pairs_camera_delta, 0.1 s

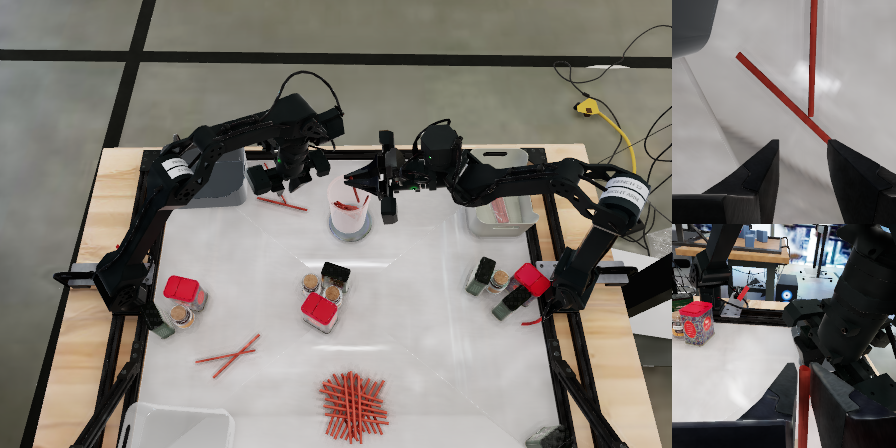R 28 -86 978, -98 6 18, 1 -94 34, 5. L -115 -75 1125, -20 52 83, 87 -30 39, 24. Camera 1049, -1 -42 -91

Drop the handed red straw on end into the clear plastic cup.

R: grip=-5 | L: position x=-11 y=-18 z=+12 rotation rx=+0.0 ry=-0.6 rz=-0.2 grip=-5
